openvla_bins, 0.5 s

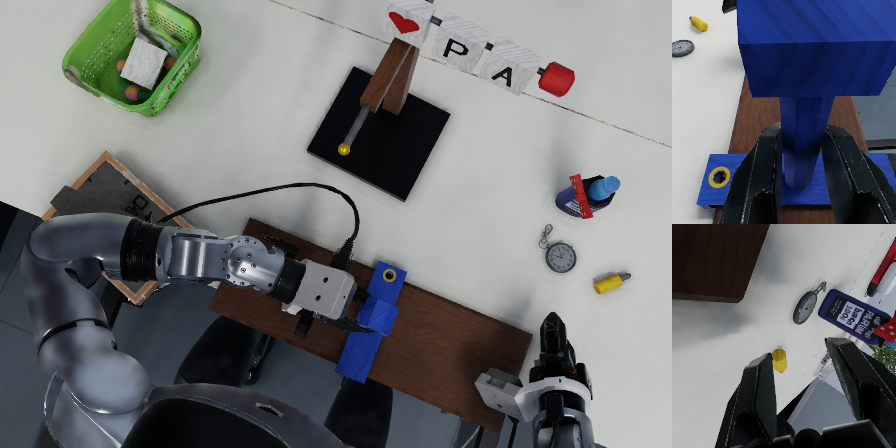R 269 129 772, 21 -65 73, -43 -73 -53, 34. L 43 110 744, 86 41 30, -37 91 -18, 20. Camera 833, 0 -19 -98

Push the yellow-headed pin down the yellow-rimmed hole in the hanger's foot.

149 106 138 76 152 132 109 128 128 128 128 128 128 0
